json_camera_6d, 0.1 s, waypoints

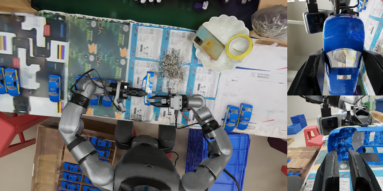R 28 20 669, -100 -3 -3, 3 -100 -4, 14. L 5 -8 660, 99 13 3, -2 -8 100, 48. Camera 804, 0 18 -98
{"right": {"position": [0.028, 0.020, 0.669], "rotation": [0.025, 0.039, -0.999, 0.027, -0.999, -0.038], "gripper": 0.014}, "left": {"position": [0.005, -0.008, 0.660], "rotation": [-0.133, 0.988, 0.075, -0.017, -0.078, 0.997], "gripper": 0.048}}

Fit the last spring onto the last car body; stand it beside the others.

{"right": {"position": [0.031, 0.017, 0.667], "rotation": [0.027, 0.045, -0.999, 0.046, -0.998, -0.043], "gripper": 0.013}, "left": {"position": [-0.004, -0.010, 0.661], "rotation": [-0.128, 0.989, 0.076, -0.032, -0.081, 0.996], "gripper": 0.004}}
